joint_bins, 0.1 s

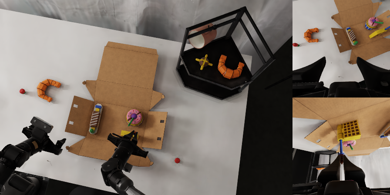R joints 68 95 -53 -62 59 -64, 282 -79 126, 75 -17 -64, 22 97 0, 10. L joints -17 51 -35 -4 46 5, 211 225 162, 48 -16 -86, -32 -95 0, 95. Camera 122 -165 1272, 27 6 -96, 21 -98 0

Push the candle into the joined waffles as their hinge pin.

128 130 130 126 126 132 0 128 128 128 128 128 128 242
